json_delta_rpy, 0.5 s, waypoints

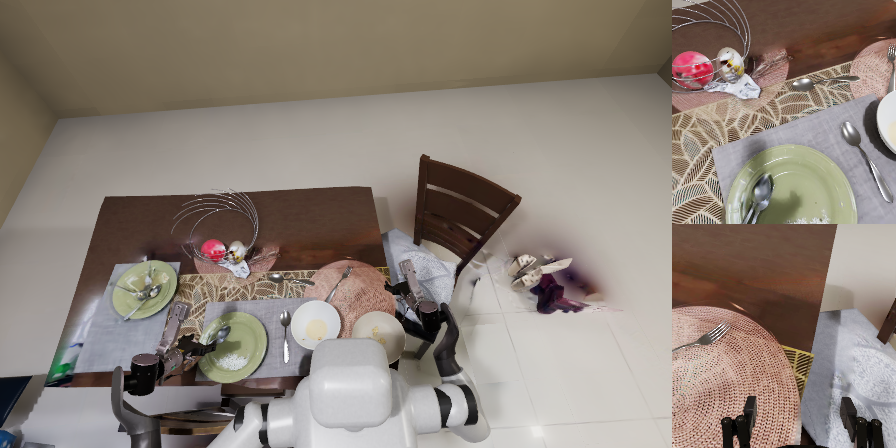R 454 -217 153, 78 19 -60, 25 -97 2, 71. L 255 438 281, 53 -21 -82, -36 -93 1, 71. Camera -82 22 1373, 55 -2 -83, -8 -100 -3

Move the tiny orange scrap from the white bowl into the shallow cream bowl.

{"right": {"position": {"x": -27.1, "y": 59.7, "z": -2.6}, "rotation": {"roll": -6.1, "pitch": 6.7, "yaw": 34.1}}}
